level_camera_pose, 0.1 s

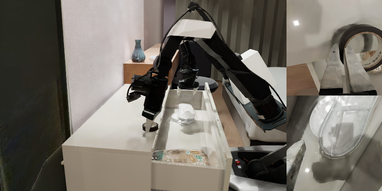R 269 436 1547, -13 90 42, 95 -1 30, 100. L 16 381 888, -22 97 10, 36 -1 93, 8. Camera 699, 0 28 96, 100 1 0
R567609637487590542595499530100 L504595472478597510536499593008

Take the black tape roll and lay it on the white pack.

R566601634479590539589501546101 L505588476476597510539500592000
